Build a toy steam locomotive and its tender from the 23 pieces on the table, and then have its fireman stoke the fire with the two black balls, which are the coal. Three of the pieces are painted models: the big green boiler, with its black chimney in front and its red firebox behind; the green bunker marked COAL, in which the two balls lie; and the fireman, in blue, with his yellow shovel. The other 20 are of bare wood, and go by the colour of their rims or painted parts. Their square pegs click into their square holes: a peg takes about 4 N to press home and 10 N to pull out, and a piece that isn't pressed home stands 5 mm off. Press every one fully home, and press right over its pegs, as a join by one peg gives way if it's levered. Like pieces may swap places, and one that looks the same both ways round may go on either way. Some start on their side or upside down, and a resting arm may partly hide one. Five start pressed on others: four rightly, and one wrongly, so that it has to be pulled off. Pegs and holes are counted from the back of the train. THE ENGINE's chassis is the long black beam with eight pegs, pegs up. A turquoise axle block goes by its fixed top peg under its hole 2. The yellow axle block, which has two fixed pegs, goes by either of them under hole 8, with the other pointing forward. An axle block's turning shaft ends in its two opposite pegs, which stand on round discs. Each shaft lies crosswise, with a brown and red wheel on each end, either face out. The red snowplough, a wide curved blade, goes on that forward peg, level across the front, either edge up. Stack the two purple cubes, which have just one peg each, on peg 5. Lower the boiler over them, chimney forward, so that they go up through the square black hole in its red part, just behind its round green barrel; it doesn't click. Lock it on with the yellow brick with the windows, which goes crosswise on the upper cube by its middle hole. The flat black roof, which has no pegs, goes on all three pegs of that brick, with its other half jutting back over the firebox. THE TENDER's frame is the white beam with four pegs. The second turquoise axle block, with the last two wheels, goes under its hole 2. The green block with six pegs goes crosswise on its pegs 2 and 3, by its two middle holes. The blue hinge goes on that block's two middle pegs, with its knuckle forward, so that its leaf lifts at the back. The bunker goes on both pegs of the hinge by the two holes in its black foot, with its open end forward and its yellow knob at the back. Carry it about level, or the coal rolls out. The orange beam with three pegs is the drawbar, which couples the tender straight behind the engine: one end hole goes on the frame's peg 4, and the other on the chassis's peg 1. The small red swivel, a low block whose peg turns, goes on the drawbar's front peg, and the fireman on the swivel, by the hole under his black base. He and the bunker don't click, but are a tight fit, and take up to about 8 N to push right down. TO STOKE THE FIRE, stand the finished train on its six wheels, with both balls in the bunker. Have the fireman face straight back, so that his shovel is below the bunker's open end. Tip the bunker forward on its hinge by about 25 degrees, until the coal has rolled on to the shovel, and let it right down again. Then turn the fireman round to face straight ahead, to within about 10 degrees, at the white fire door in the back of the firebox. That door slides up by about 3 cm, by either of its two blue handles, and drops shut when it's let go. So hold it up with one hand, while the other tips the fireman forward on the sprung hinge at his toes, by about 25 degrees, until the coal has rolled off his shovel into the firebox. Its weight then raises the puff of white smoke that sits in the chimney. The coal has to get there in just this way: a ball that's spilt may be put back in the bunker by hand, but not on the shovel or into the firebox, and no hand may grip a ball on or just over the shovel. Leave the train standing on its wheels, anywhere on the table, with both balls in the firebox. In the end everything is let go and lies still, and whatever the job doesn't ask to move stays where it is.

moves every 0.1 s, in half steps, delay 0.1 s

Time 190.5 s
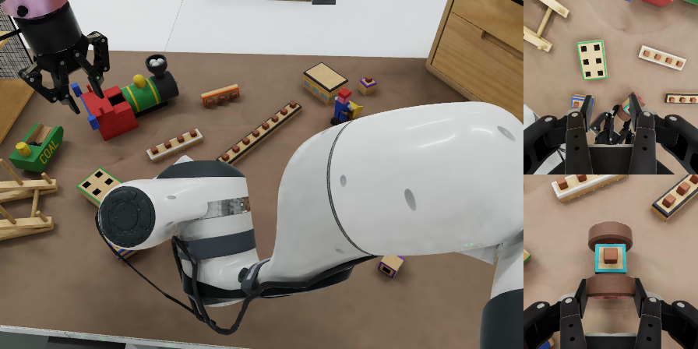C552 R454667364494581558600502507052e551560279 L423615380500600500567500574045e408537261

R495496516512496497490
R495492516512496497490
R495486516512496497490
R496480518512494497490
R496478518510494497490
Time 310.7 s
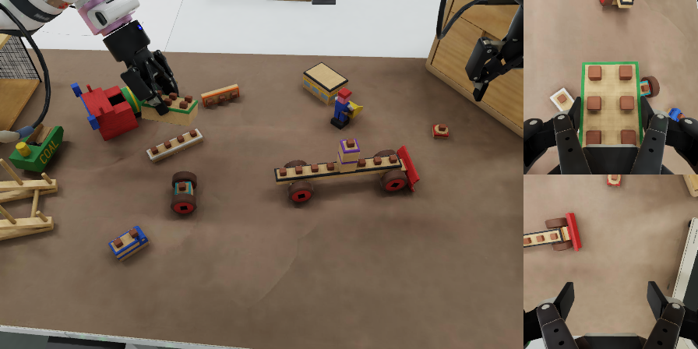C552 R592615375501600500600499497080e586538254 L450640402544581461483465408064e406555313

L480526518515552491490
L480528518515552491490
L481528516515550489490
L481530516515550489490
L481530514513552489490
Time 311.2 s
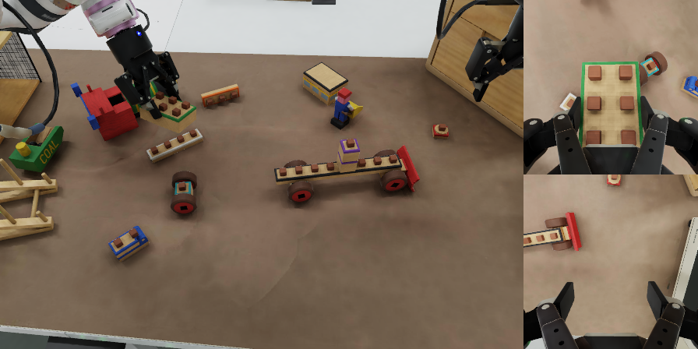C552 R592615375501600499600499497080e586538254 L448644404540581457453478415064e405561319

L481532514513552487490
L483532514513552487490
L485536513513552487490
L485536513513552487490
L487544511511546487490
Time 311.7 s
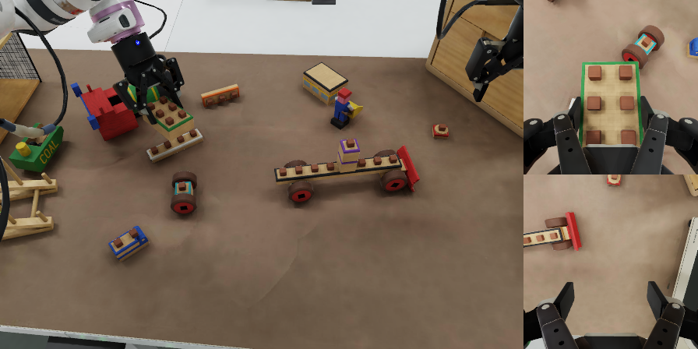C552 R592615375501600499600499497080e586538254 L446650405535581452428491432064e404566324

L489548511509540489490
L489548509507534491490
L489534507506524497490
L491528507504514502490
L493524507504508504490
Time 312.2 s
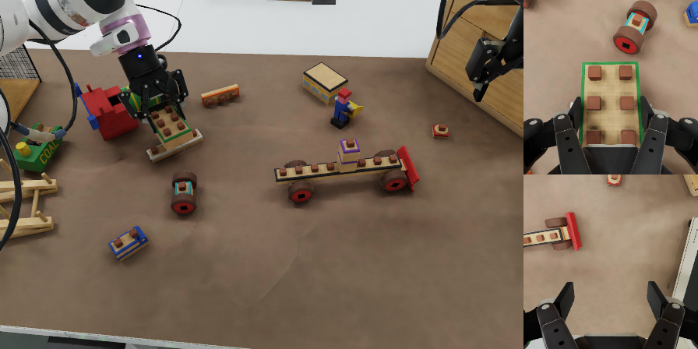C552 R592615375501600499600499497080e586538254 L445657406532580449415501447064e403571328

L493522507505506506490
L493524507505506506490
L493528509505504506490
L495530509505504506490
L495530511505504506490
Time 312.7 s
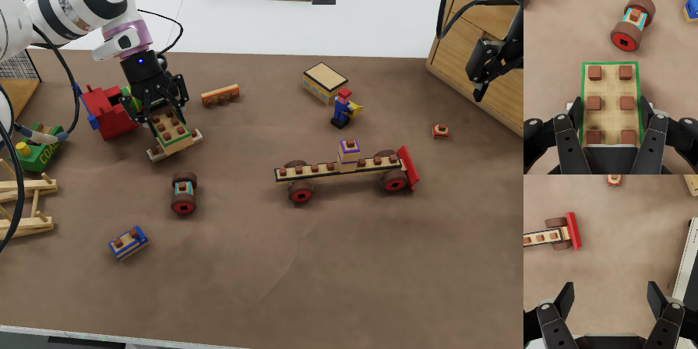C552 R592615375501600499600499497080e586538254 L445660405532579448414501449064e403573329

L495526513507504505490
L495520513507502505490
L495514513507502505490
L495510513507502507490
L495510513507502507490
